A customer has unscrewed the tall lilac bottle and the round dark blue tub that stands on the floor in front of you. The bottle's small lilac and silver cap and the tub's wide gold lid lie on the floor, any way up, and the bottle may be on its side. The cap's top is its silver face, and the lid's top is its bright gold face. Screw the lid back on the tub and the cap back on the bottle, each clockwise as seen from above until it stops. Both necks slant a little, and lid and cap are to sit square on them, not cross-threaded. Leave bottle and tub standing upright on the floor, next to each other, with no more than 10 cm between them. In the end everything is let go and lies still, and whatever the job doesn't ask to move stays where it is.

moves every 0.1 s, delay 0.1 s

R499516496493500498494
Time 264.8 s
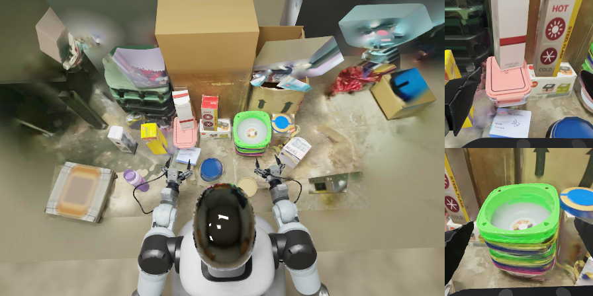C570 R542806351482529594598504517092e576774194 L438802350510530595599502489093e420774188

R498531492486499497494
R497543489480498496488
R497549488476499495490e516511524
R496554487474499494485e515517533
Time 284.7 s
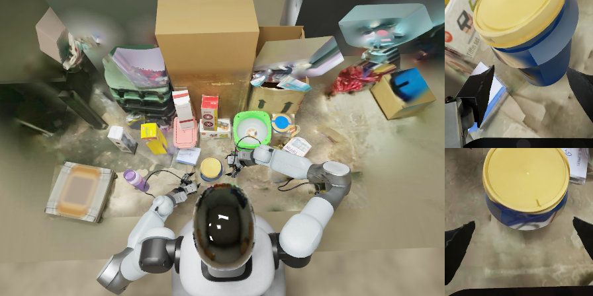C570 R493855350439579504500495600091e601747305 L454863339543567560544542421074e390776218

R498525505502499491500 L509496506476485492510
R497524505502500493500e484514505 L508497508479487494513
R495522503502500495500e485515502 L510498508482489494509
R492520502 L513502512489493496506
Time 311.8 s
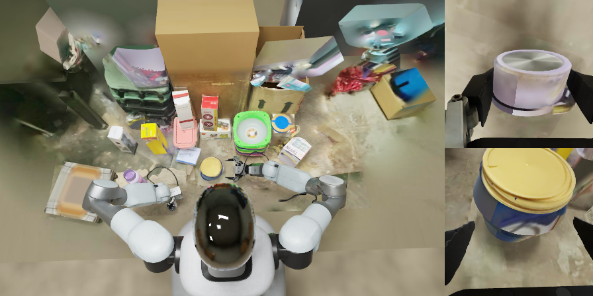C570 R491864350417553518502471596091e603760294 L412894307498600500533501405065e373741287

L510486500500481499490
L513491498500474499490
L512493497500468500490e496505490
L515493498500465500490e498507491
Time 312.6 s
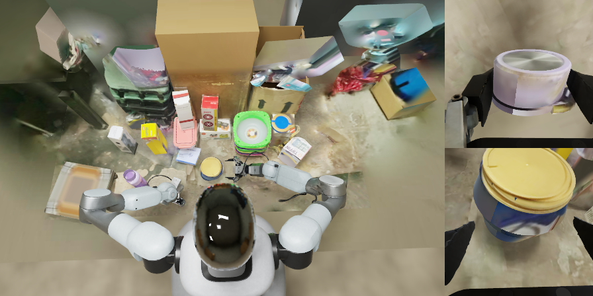C570 R491864350417553518502471596091e603760294 L423887307498600499595501470065e370745278

L522498501500463500490
L525499502500463499490
L524499501500463499490
L524500502500463500490
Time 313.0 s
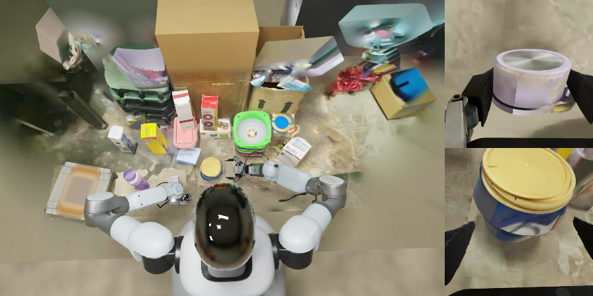C570 R491864350417553518502471596091e603760294 L432887308499600498597502526065e373752276

L525500502500463499490
L525502502500463499490e511525488
L521503502500463500490e513527485
L524506502500463499490
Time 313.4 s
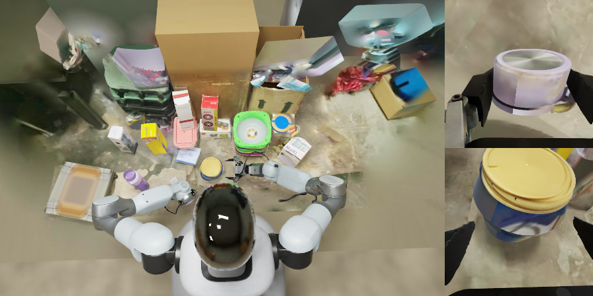C570 R491864350417553518502471596091e603760294 L443887309500600498563501577065e378762272

L523507504500462500490
L521508504500463500490
L521509504501465499490e524535472
L516509504500470500490e525535467
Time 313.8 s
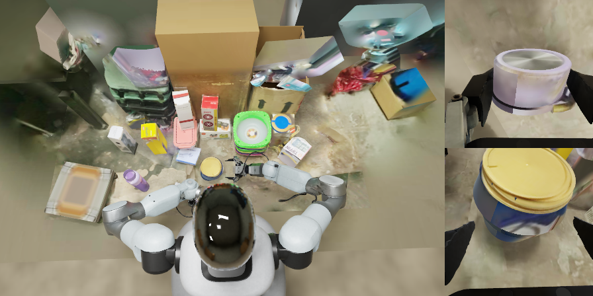C570 R491864350417553518502471596091e603760294 L451890312501600500522500598065e385772267

L515509500499473499490
L510509503500480500490
L506512501500486500490e533529462
L504515497499492499490
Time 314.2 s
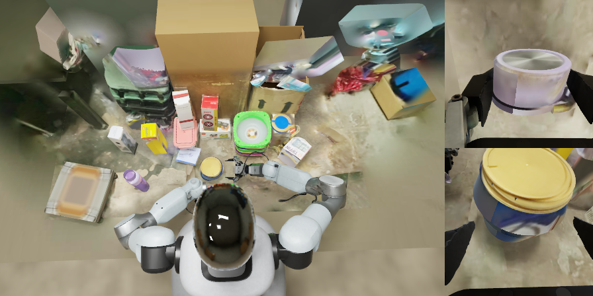C570 R491864350417553518502471596091e603760294 L457894313502600499492501600065e396784255

L500517498500496500490
L497510501
L499504499e507504493
Le505503493
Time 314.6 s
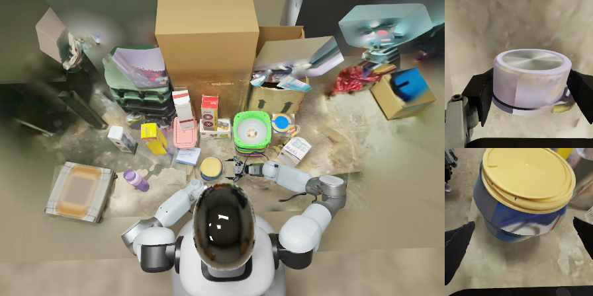C570 R491864350417553518502471596091e603760294 L457898313501600500489501599065e401788250

hold
hold
hold
hold
R500495498504495499500 L500500500500501500522
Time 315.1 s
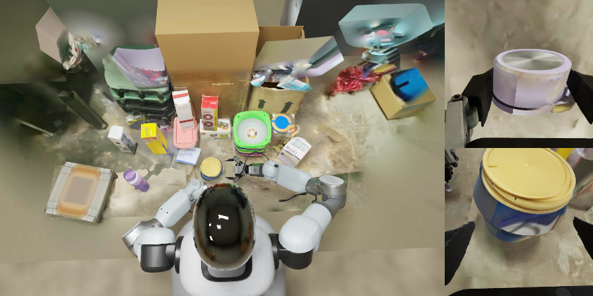C570 R491864350417553518502471596091e603760294 L457898313501600499489501599065e402788249

R499490495508490499500 L500500500500500500522
R498482493512485498500 L500500500500500500519
R498479491515481497500 L500500500500500500508e511506488
R496473489519476497500 L500487500e509505484
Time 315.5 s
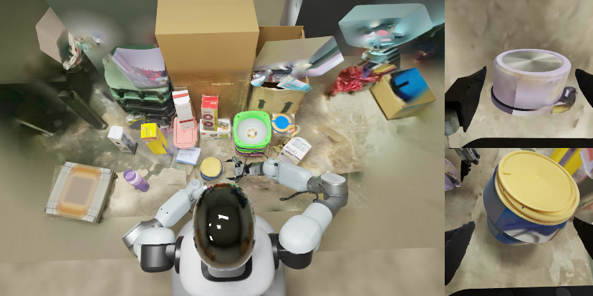C570 R491859347416554509481456588091e604756296 L456898313501600500490500600085e402788248

R496470487522473497500 L501474498
R494471486523472497500 L495461503502502502500
R492474485523471496500 L487455503504505505500e485492490
R489480484523471496500 L474461502509513510500e483490481
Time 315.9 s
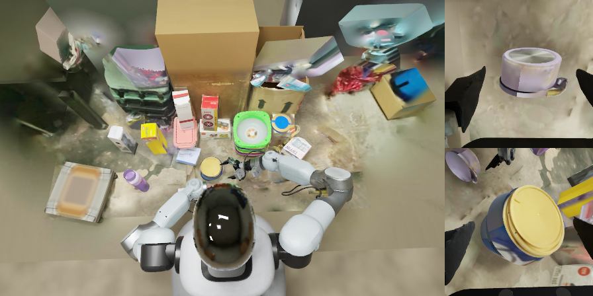C570 R489849341419558493447434554091e605749301 L453885313496600501493499600085e399786244

R487483484523471496500e496491510 L463469498513518515500
R484490482523471496500e491494512 L450473494514521519500
R481492483523471497500 L450473494514522520500e472476468
R481496481522470497500 L447474495515523521500e476475459
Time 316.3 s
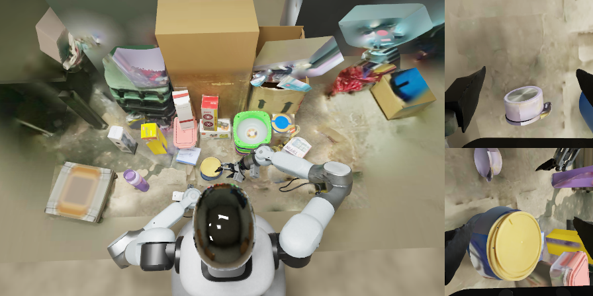C570 R484845335430569482430429495091e602745307 L430872312471591529529480594085e386776234

R481499479522470496500 L449475491514523521500
R481499480523470496500e479484525 L445475493515523522506
R480498479523470496500e476479528 L447476493515523521506e474459467
R482500480523470495500 L446480491514523522506e480461464
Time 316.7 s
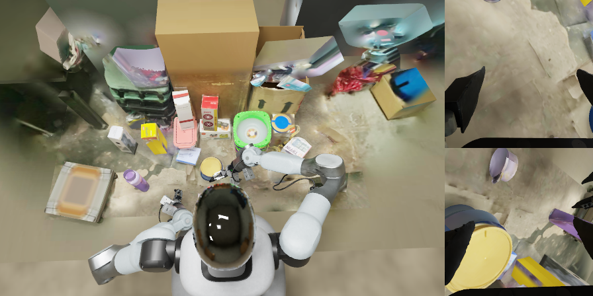C570 R477845329442579480437441450091e595741314 L411862311461573556561474575089e377764223

R482501479522470495500 L442482491514522523500
R481504479522470496500 L441485493514522523500
R481508480523470496500e460479527 L442488493513522522500e508479453
R481521481523471495500e451484526 L446495490511518520500e527494440
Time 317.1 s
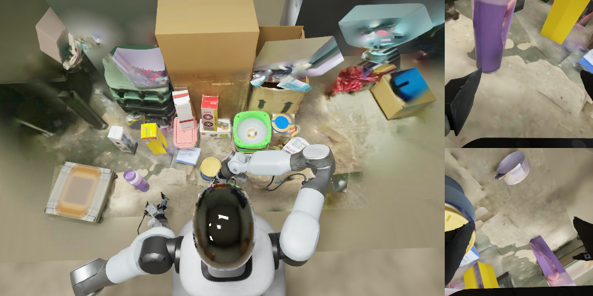C570 R468848321456589488469472409091e579736324 L388854310467542585590486542092e376753207

R482531483523471495500 L447499489510514518500
R484543485518475495500 L458501493508511514500
R485550490515480496500 L464502493506508512500e544521468
R489545496512486497500 L480501496504504506500e536518477
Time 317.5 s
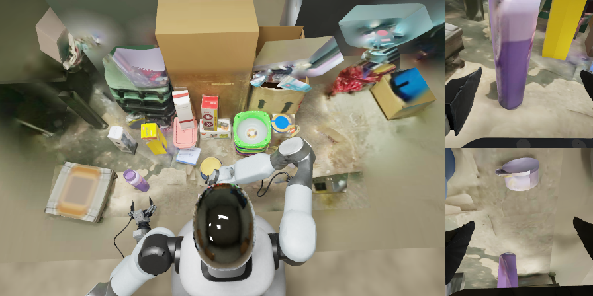C570 R461864315463593498501498400091e562737329 L374854308475527593597500526092e387756193

R493538497509490497500 L487503495
R496521501505495498500 L497500500
R499508501e499508497 Le506502496
R500501504e505505498 Le506502496
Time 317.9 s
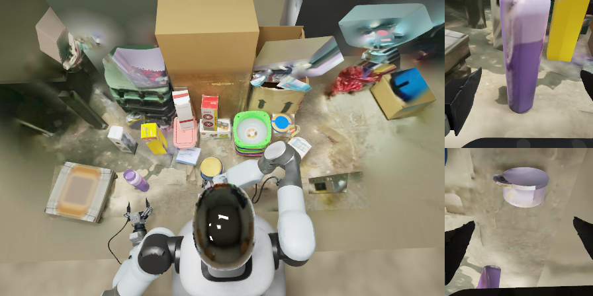C570 R459871315465594501509505400091e554742328 L372854307475526593597500526092e393758189

hold
R500500502
R501500502
R501500502
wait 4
R498509500 L497505509499500500500
R496518499500499500500 L494510518498501500500
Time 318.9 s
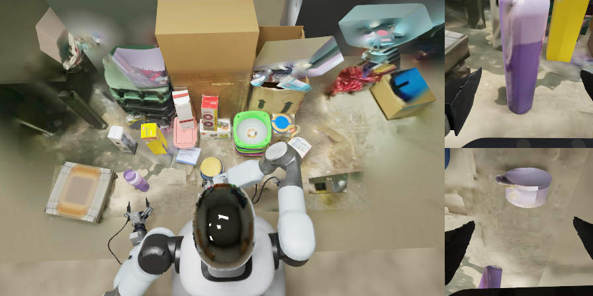C570 R459872315465594502508505400091e554745327 L372855308475527593596500526092e395761190

R493528496500498500500 L490515529498501500500e511523513
R493534496500498500500e491530486 L487520535497501500500e515529517
R493532497e495532484 L486518534
R493528498 L486514531499500500500
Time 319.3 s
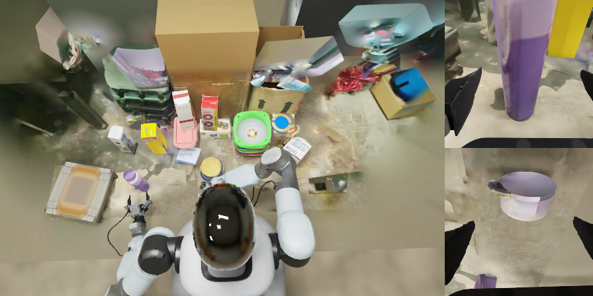C570 R456884313465594500511504401091e550752324 L368862321476530593597501524092e398769196

R491524501 L491513526
R490523501 L493511524e510519517
R492523501e494523484 L493509524e512519517
R493522501e496525483 L492508524
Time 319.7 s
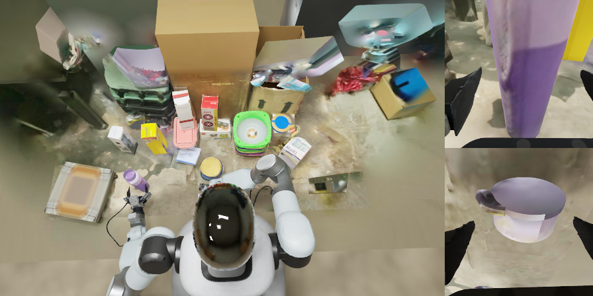C570 R452894314465594501511505401091e547761319 L365867333477531592597501524092e399777205

R495513499499501500460 L492507523
R498504501500500500460 L495507523
R497499501500499501460 L498506512499500500460
R497499500500500501460e504504496 L500503504500500500460e506505503
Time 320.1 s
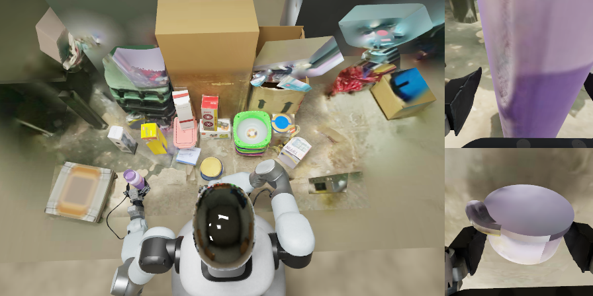C570 R452896314465594500511505401066e547765315 L363869340477531592597501524078e401780210

R498499501500500500460e504505496 L501501499500500500460e506503499
R500500499500500500460 L499501499500500500460
L500501499500500500460
L500501499500500500460
